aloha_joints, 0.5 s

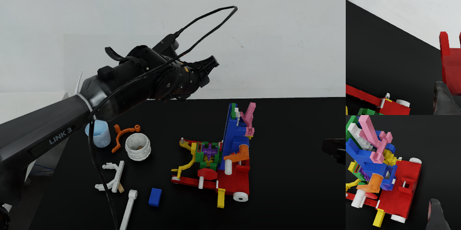R joints 1 43 -42 13 46 -7, 233 -258 311, 70 16 -69, 9 -99 -14, 39. L joints -39 104 -92 16 32 -71, 427 -22 311, 68 -40 -62, 9 -79 61, 25. Camera 20 25 635, 68 3 -73, -1 -100 -4
[-0.681, 1.819, -1.597, 0.272, 0.555, -1.246, 0.25, 0.013, 0.758, -0.725, 0.229, 0.807, -0.124, 0.39]

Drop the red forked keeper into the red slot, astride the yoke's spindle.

[-0.627, 1.876, -1.670, 0.077, 0.711, -1.289, 0.00, 0.008, 0.658, -0.625, 0.060, 0.729, -0.080, 0.39]
